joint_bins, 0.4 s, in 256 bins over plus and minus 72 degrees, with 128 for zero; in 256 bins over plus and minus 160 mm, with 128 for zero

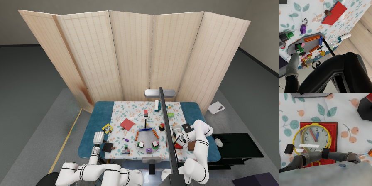R joints 69 -69 -3 -113 8 64 -47, 381 -274 87, -19 13 -97, 97 -9 -21, 12, tips 2 97 110, -11 113 140, -15 84 77, -31 79 71, -50 84 67. L joints -5 -65 -4 -99 86 86 7, 342 371 208, 46 -70 -55, 84 15 52, 102, tips 35 67 144, 43 157 141, 39 79 81, 55 75 68, 71 79 61. Camera -112 74 1216, 70 -1 -72, -2 -100 -1

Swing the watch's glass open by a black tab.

140 123 129 128 145 137 120 0 128 128 128 128 128 128 128 128 128 128 128 128 128 128 128 128 128 128 128 128 128 128 255 128 128 128 128 128 128 128 128 128 128 128 128 128 128 128
